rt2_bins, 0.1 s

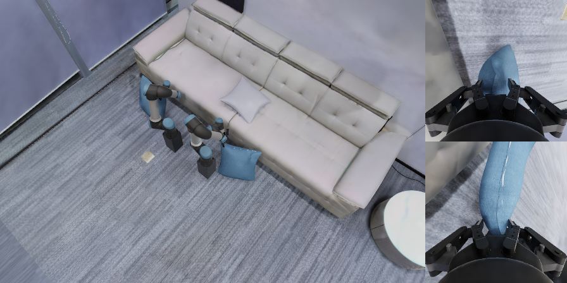R 246 -280 334, -27 -48 -84, -72 -48 50, 60. L 266 642 316, -19 25 -95, -98 3 20, 59. Camera -813 -1030 2933, 35 30 -89, 64 -76 0

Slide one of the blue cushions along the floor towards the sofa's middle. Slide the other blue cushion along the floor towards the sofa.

0 128 133 128 128 128 128 187 128 125 128 128 128 128 190
